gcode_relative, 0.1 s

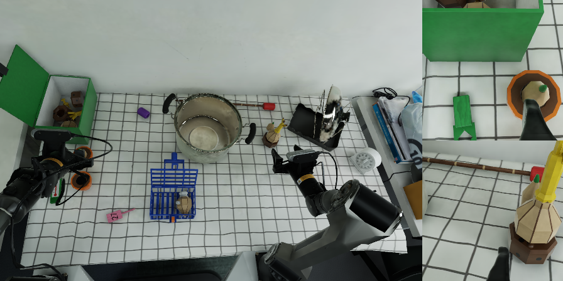R 343 -401 94, 91 9 -39, 12 -99 6, 75. L 341 255 120, 64 -6 -76, -10 -100 0, 39. Camera -1 12 864, 44 -19 -88, -10 -98 16

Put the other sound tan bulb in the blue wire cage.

T1 G91 G1 X-0.4 Y-0.4 Z-2.8 A0.7 B0.4 C0.3 S74.7
T2 G91 G1 X0.0 Y0.0 Z0.0 A0.0 B0.0 C0.0 S40.2
